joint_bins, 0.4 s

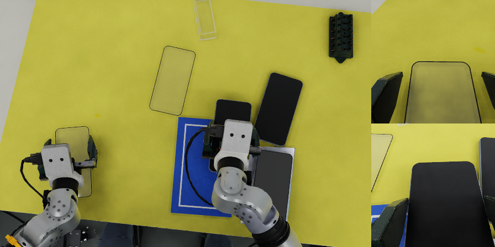R joints -27 -27 21 -26 71 47 -69, 329 -105 50, 82 -4 -57, -6 -100 -1, 73. L joints 2 60 -23 -29 -65 9 46, 281 222 26, 86 14 -49, 16 -99 0, 79. Camera 144 -25 976, 20 1 -98, 7 -100 0

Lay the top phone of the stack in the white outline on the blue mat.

152 146 163 106 101 118 112 192 128 128 128 128 128 128 128 255
